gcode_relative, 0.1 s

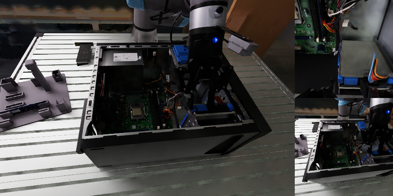R 553 71 176, 61 0 -80, 0 100 0, 51. Camera 755 -111 474, -60 13 -79, 12 99 7

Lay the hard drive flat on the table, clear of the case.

G91 G1 X-0.4 Y0.3 Z0.1 A0.0 B0.0 C0.0 S11.3
